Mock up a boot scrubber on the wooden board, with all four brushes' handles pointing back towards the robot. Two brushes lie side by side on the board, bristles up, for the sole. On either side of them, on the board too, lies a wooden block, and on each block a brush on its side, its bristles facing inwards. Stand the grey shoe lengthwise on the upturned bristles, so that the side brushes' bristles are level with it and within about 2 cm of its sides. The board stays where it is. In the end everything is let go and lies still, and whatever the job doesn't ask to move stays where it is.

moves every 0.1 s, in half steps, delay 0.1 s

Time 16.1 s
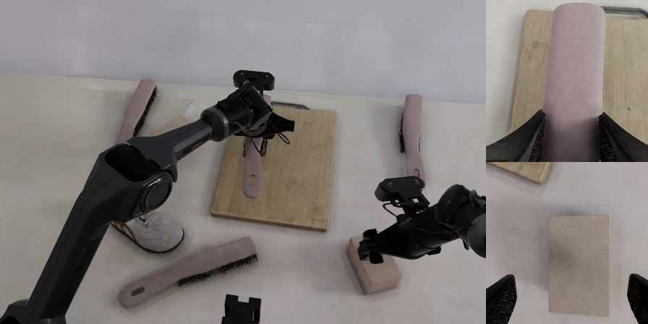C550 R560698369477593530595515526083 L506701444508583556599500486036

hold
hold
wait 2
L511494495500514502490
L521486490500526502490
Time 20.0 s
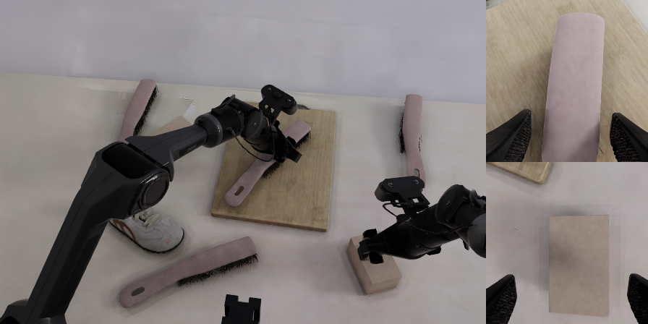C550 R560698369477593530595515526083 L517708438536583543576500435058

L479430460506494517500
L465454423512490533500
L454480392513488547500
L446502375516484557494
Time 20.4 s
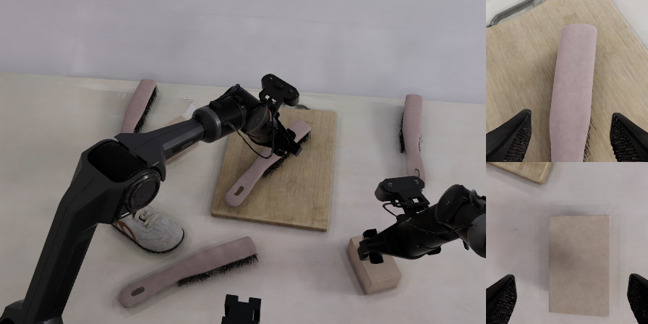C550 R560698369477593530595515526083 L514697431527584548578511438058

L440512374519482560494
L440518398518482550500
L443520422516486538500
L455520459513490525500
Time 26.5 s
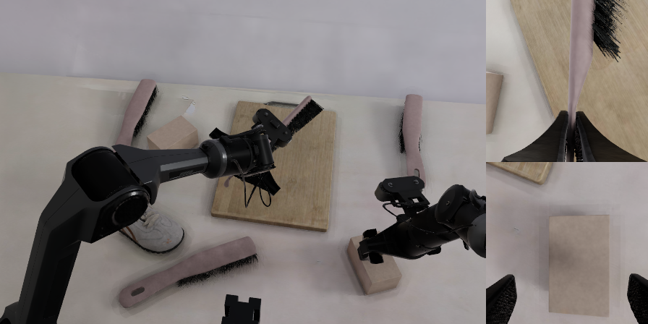C550 R560698369477593530595515526083 L497699417494584554574540447005

L534506484449488437497
L536510482446488434497
L536512484450486433497
L537510486456484430497
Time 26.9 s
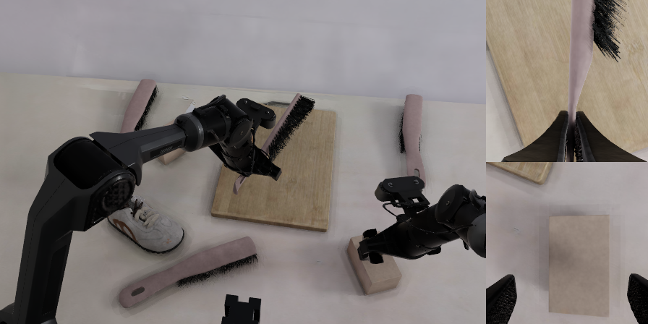C550 R560698369477593530595515526083 L501701414523594524586491451005

L535514488460478432497
L531522486460476434497
L525524487465474443497
L521528492470472451497
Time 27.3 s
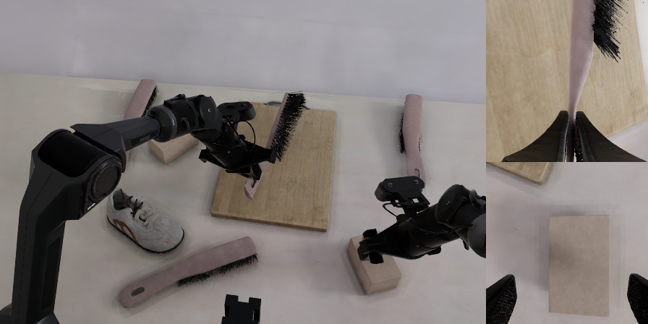C550 R560698369477593530595515526083 L506701412556583509581449469005

L515534494476474464497
L511536495481476472497
L506542495488486485497
L502550498493492493497
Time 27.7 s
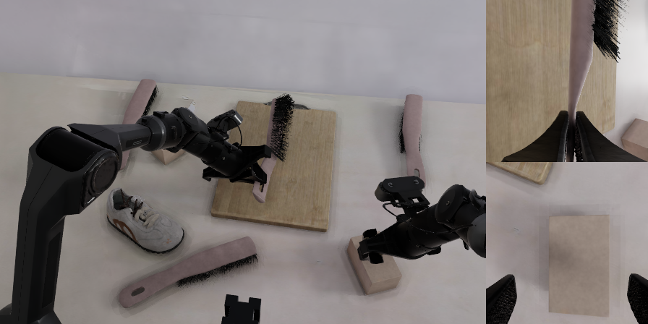C550 R560698369477593530595515526083 L509704411569572509573433486004

L498548498
L498546496
L495538494
L497532492
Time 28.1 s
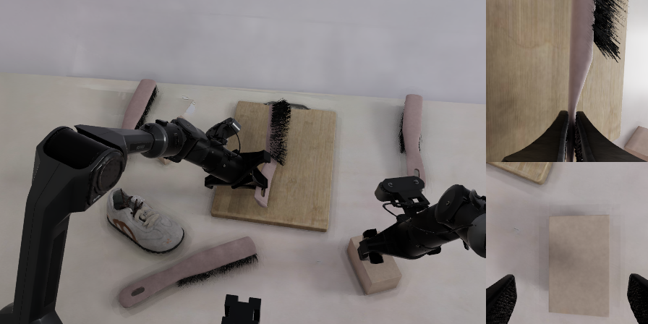C550 R560698369477593530595515526083 L510708412569571511572432487004

L495526492
L495522494
L495520492
L497520492
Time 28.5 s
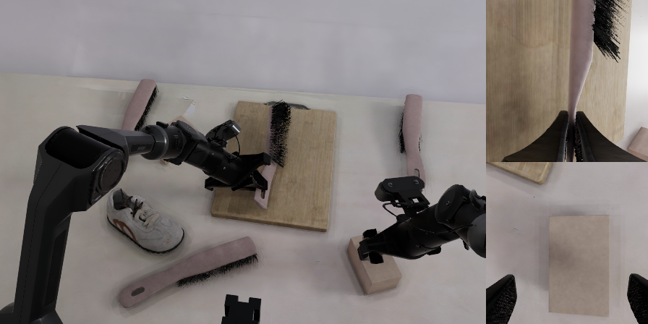C550 R560698369477593530595515526083 L509709412569571511572432487004

L497520492
L497516494
L498510496
L500504498
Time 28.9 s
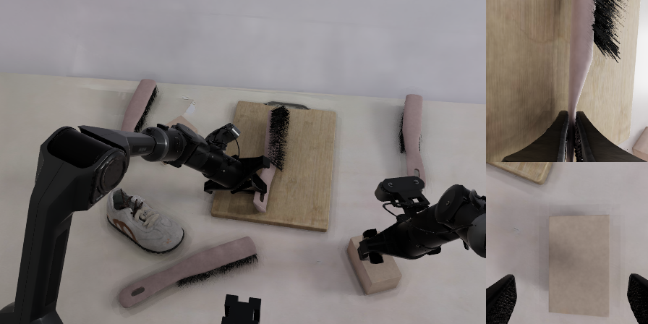C550 R560698369477593530595515526083 L509712411569572510573432488004

hold
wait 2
L498498498500504504497
L498496498499506506497
L498494498498504504529
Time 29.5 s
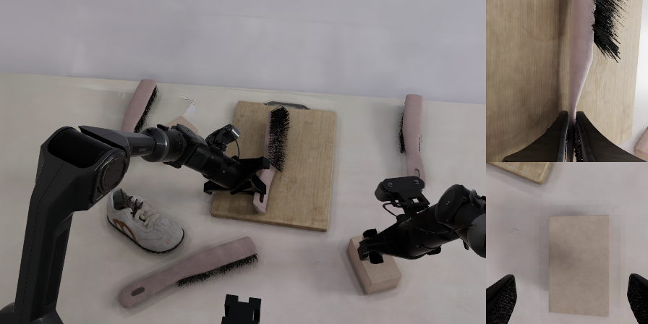C550 R560698369477593530595515526083 L508712411568573509574433488004

L502492500498502502529
L504486498498502500537
L504480498498502500521
L502476498500502500515
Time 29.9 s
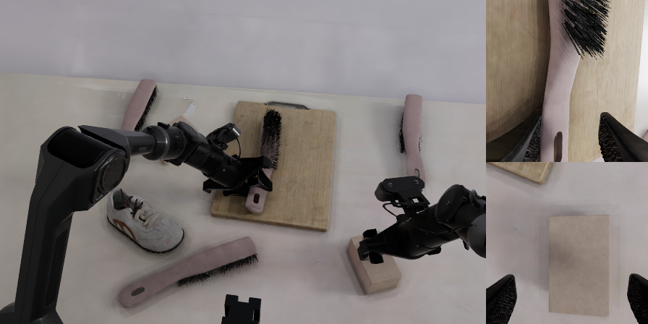C550 R560698369477593530595515526083 L509711411567573509574434488045

L500478498500502500507
L500476498500502500509
L500472498500502500507
L490454497
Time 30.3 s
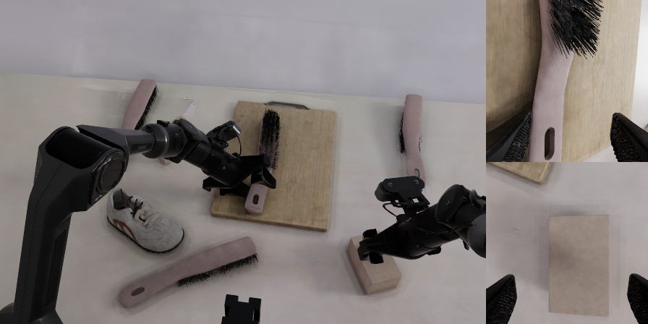C550 R560698369477593530595515526083 L508710411567574508574434488060

L481436496
L467428476503506506500
L457432455504508516500
L434458417502512534500
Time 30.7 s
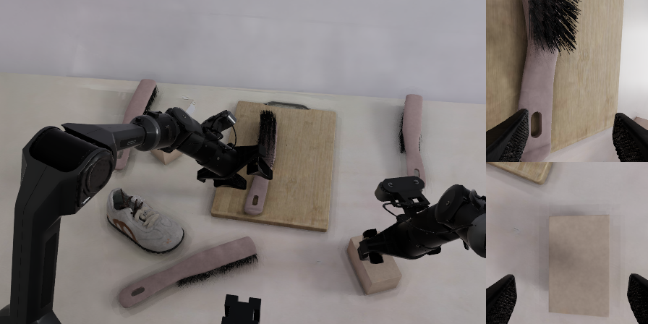C550 R560698369477593530595515526083 L505701410566575509575436486062

L415482391500514550500
L403502372505520566500
L399510370510522575500
L395512375525528578495
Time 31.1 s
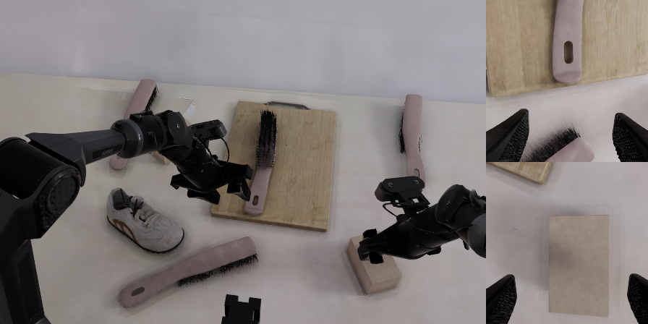C550 R560698369477593530595515526083 L490698390539592506590464474062

L392512381535532577495
L397510393544540568500
L405506406549544559500
L414504419549550545500
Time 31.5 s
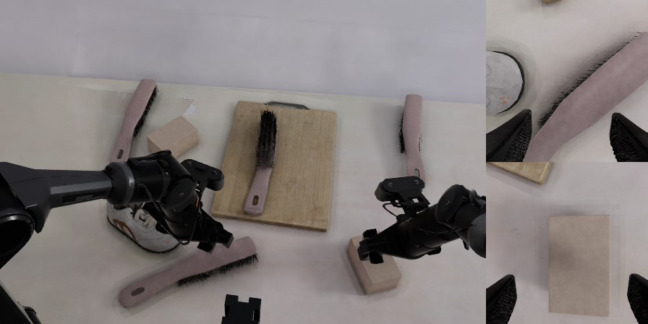C550 R560698369477593530595515526083 L473701369504598520586507449058

L424502428548554533500
L431504437545560523495
L437508443542562515495
L449512459534554512500
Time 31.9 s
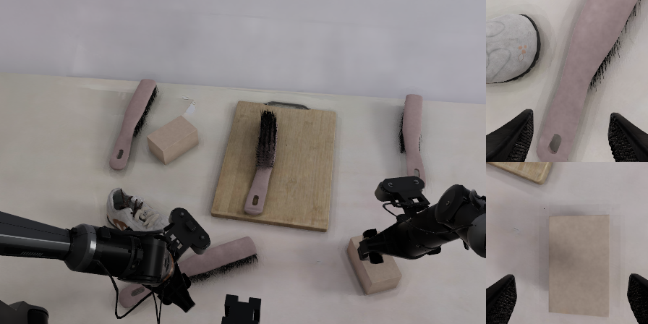C550 R560698369477593530595515526083 L462702357499592540564532430054

L459516474525544511500
L475516491517528512500
L484516502514518515500
L493508507511508509500
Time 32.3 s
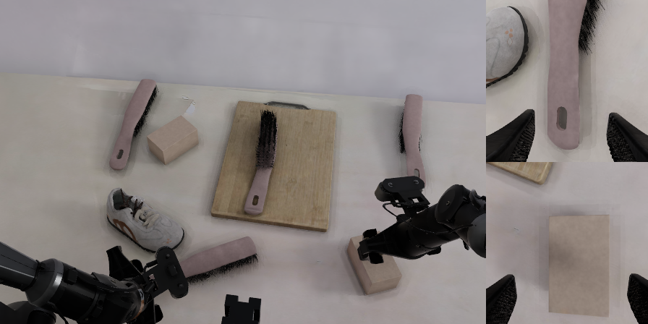C550 R560698369477593530595515526083 L455706352504586550542544421053

L495504509507504507500
L495500507506500503500
L495500507
L495498507
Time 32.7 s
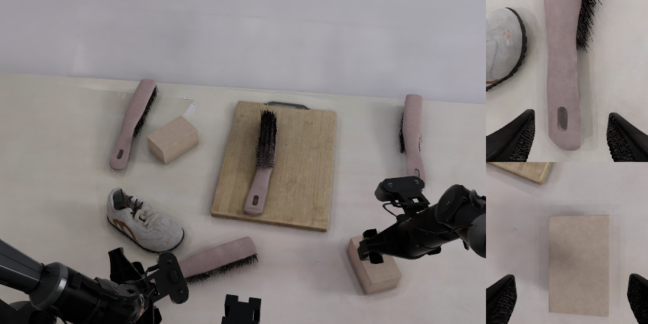C550 R560698369477593530595515526083 L455707352503586552539547420053

L497498506
L497498506
L498500504
hold
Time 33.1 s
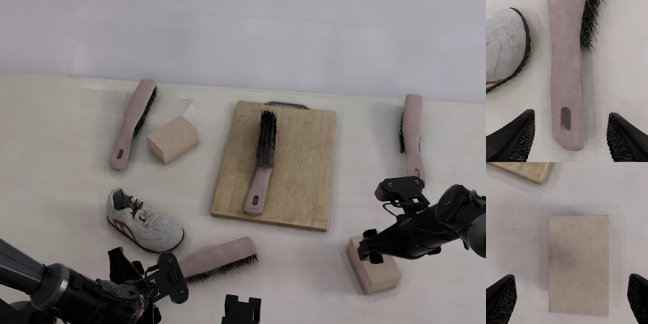C550 R560698369477593530595515526083 L454707352502585553538548421053

hold
hold
hold
L501518512
L503536524
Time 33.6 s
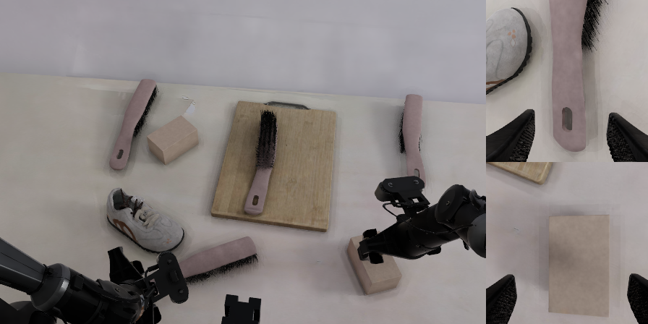C550 R560698369477593530595515526083 L454707353501584554538550422053

L506550532
L510556531
L511546523497502494500
L510532515497502494500
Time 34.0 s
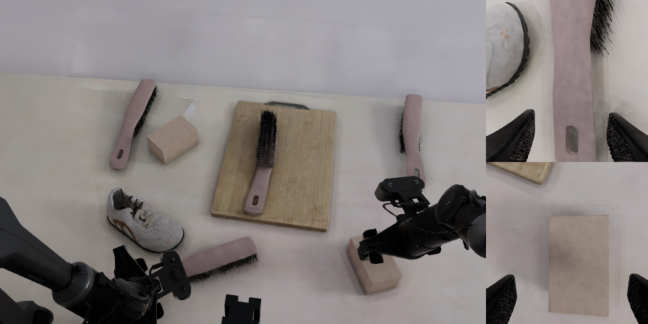C550 R560698369477593530595515526083 L454714358500584555538551422053

L507518505498500496491
L504512502498500498491
L502510498496500498484
L500510496496498498488
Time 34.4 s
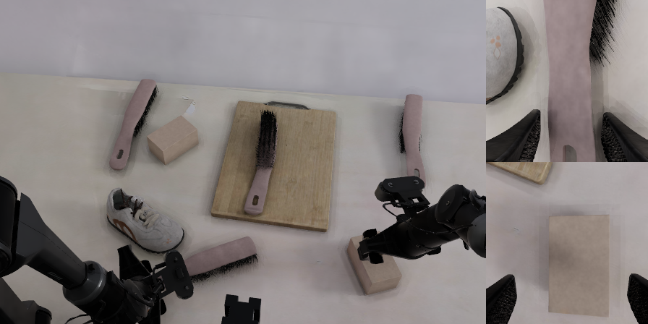C550 R560698369477593530595515526083 L455717360502583555537551422042

L500508496496498498482
L500506496496498498487
L498500498496500500482
L498496500494504501485
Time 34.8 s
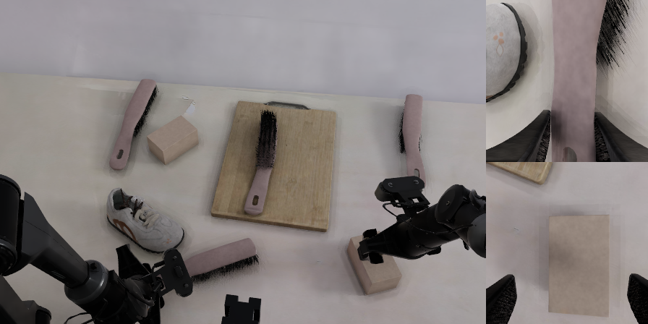C550 R560698369477593530595515526083 L454717361501583556540551424027

L500490502494504499484
L500488504496502496493
L501484506496500496489
L501482508498498496492
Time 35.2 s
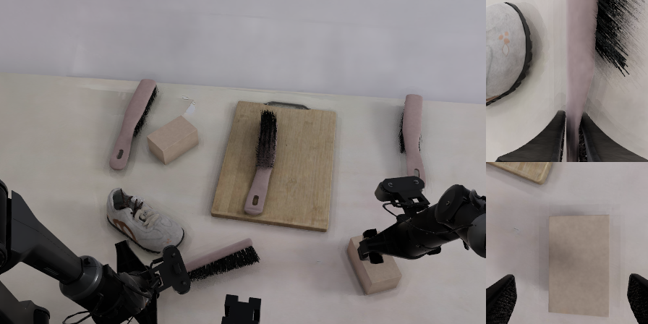C550 R560698369477593530595515526083 L453716362501584554536550422006

L503476506498498496495
L507470505499498494500
L511460505499498494500
L509452505501496494496
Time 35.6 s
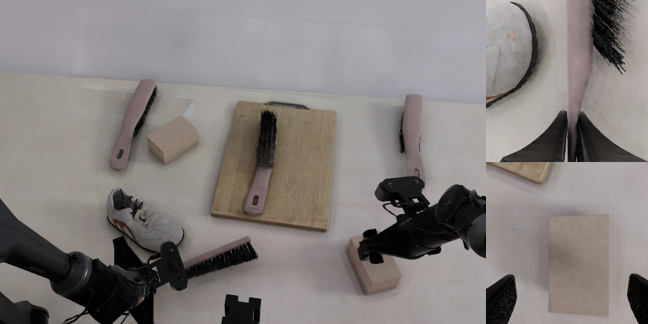C550 R560698369477593530595515526083 L453713362502585553535549420005

L507448507502496496496
L505446506502496496496
L505460506
L504474504
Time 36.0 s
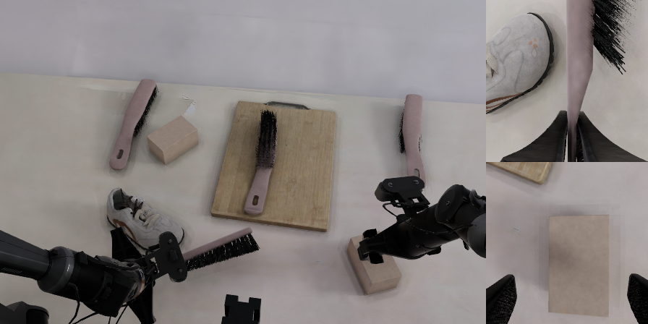C550 R560698369477593530595515526083 L453706362501585553536549421005

L506484503
L507488505502496496496
L509488505501496494496
L509488505501496494496
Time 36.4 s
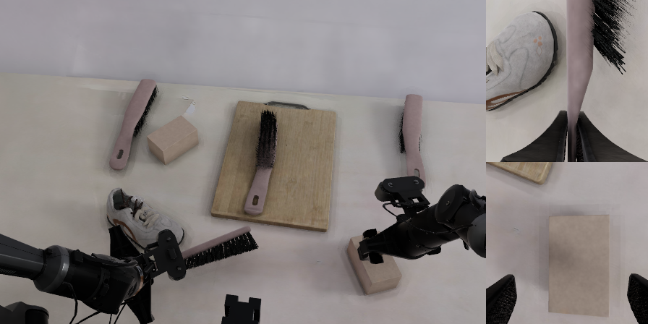C550 R560698369477593530595515526083 L452706362501585553536549421005

L506490503
L504494502
hold
hold
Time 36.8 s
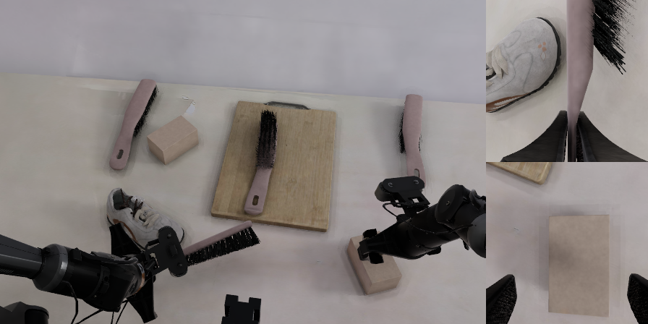C550 R560698369477593530595515526083 L453705363502585553538549421005

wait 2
L513484511495496494496
L529468521491492489496
L568466547479484476496
L602474567470476463496
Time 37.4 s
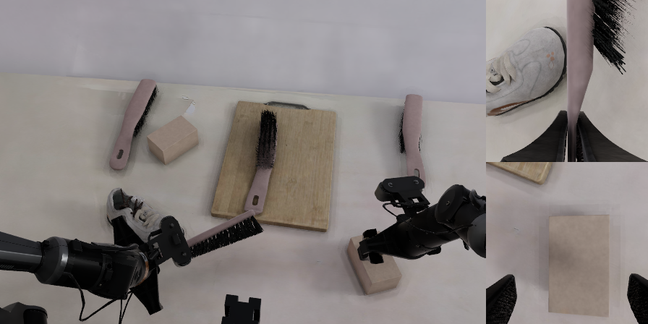C550 R560698369477593530595515526083 L456701366503586551544545422005

L626490578460470452496
L634502582456468447496
L632508582453464443496
L630510582451462441496
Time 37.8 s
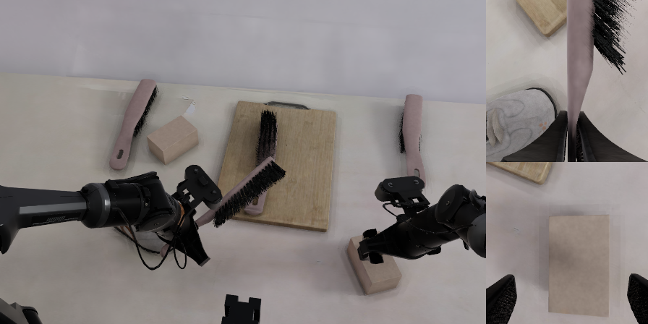C550 R560698369477593530595515526083 L475699378516593533567514427005

L632508586451460439496
L635506590449456437496
L635506590449458439496
L633508588451458441496
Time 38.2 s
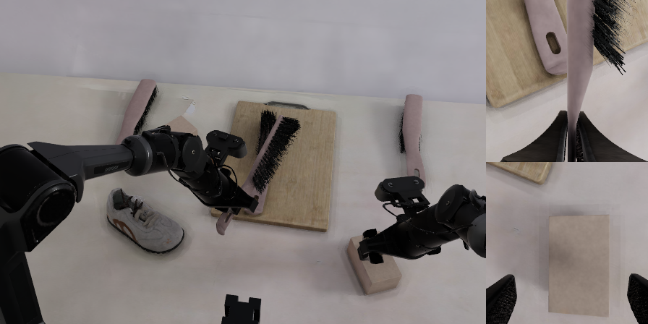C550 R560698369477593530595515526083 L501699395546588511580464452005

L620514579458466450496
L607522573465470460496
L580534553475480471496
L559544540479484478496
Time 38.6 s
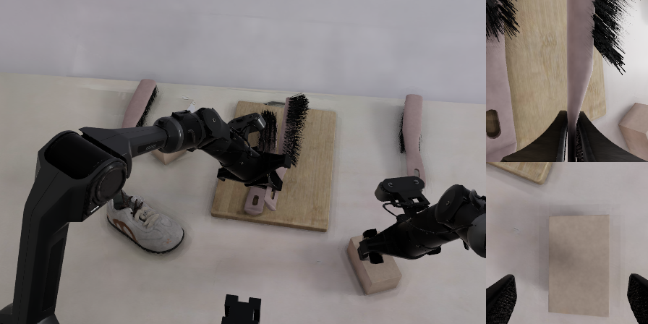C550 R560698369477593530595515526083 L518701407564577506575439475005

L531548521487490487496
L513550511493496495496
L503540506
L501532508
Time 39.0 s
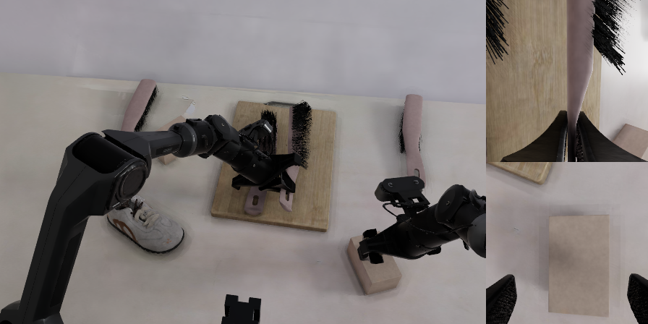C550 R560698369477593530595515526083 L523709409569573502572432485005

L499524508
L499520508
L499516506
L497514506
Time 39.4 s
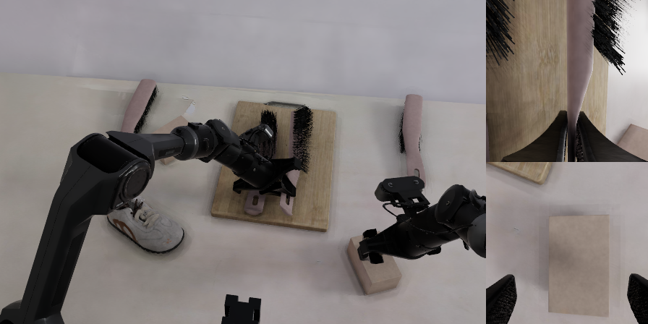C550 R560698369477593530595515526083 L524711409569572501571432484005

L497512508
L497512506
L497512506
L496510504
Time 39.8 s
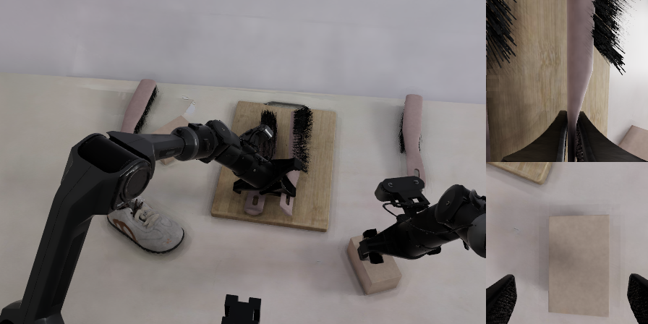C550 R560698369477593530595515526083 L524712409569572502572432484005

L498506502
L498504500
L498504500
hold
